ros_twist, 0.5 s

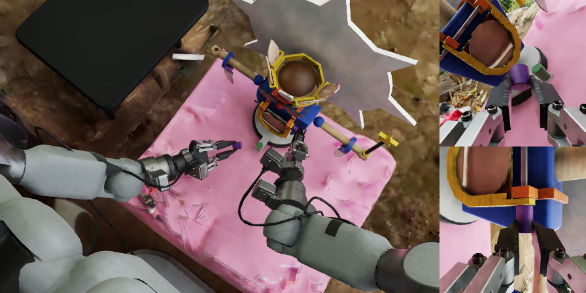R 538 56 173, 81 35 -47, 50 2 87, 16. L 420 171 110, 85 -44 -29, -52 -59 -62, 18. Camera 158 -1 1275, 20 16 -97, 64 -77 0

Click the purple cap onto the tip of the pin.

right_twist: {linear: {x: 0.000, y: 0.000, z: 0.000}, angular: {x: 0.00, y: 0.00, z: 0.00}}
right_gripper: {position: 0.000}
left_twist: {linear: {x: 0.077, y: 0.053, z: 0.040}, angular: {x: 0.33, y: -0.47, z: -0.38}}
left_gripper: {position: 0.000}
